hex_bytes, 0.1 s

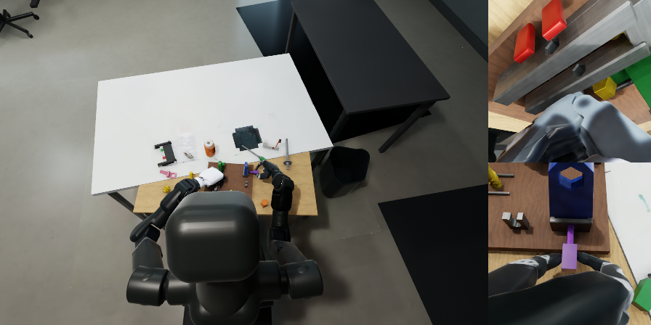R 77 1092 532, -71 71 1, 2 1 100, 15, tips -22 109 163, -23 145 179, -27 98 112, -46 102 113, -63 103 107. L -92 1102 461, 49 82 -29, 66 -13 74, 0, tips 47 118 156, 48 146 158, 42 111 102, 62 113 95, 77 117 89. Camera 1125, 1 88 47, 100 -2 0

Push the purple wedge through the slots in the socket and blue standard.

80E801815800800800FFF800800800800800800800800800800800800800800800800800800800800800FFF800800800800800800800800800800800800800800800
